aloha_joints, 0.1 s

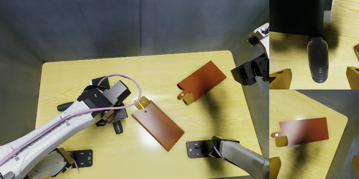R joints -12 76 97 -84 -5 -37, 269 -350 299, 46 0 -89, 40 -89 21, 93. L joints -49 90 62 -62 5 -62, 162 104 75, -7 -5 -100, 24 -97 3, 69. Camera 94 17 697, 28 -2 -96, -7 -100 0
[-0.849, 1.568, 1.074, -1.085, 0.079, -1.087, 0.73, -0.204, 1.325, 1.691, -1.468, -0.092, -0.651, 0.99]

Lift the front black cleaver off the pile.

[-0.844, 1.605, 1.006, -0.989, 0.091, -1.091, 0.73, -0.204, 1.325, 1.691, -1.468, -0.092, -0.651, 1.00]
